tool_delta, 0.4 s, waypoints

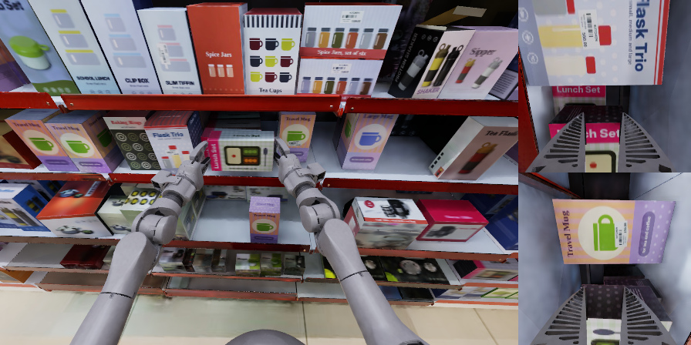R 62 445 650, -28 3 96, -1 100 -3, 60. L -194 447 624, 19 3 98, 1 -100 3, 59. Camera 585, 0 66 75, 100 0 0

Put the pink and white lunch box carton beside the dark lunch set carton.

R475499510501499500499 L515502499499499500501
